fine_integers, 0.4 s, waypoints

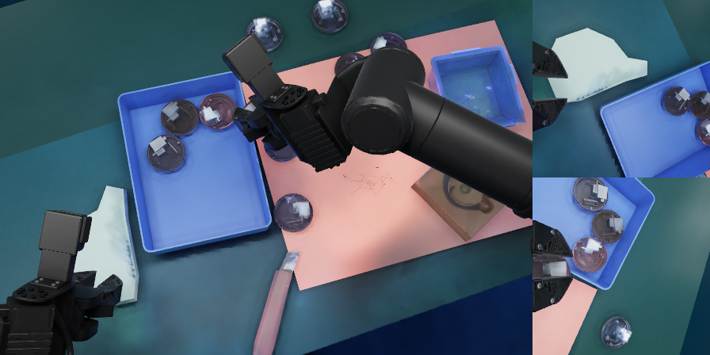R 509 44 119, 41 35 -84, 67 -74 2, 23. L 236 249 141, 33 -6 -94, -17 -98 0, 25. Camera 148 18 1046, 26 0 -97, 1 -100 0
50888,4368,11875,-26557,-10306,-7895,2321,23647,24904,14122,30525,-2654,5316,2516

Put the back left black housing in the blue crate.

48361,13622,7595,-26450,-9991,-7951,0,23637,24901,14115,30525,-2659,5310,2589
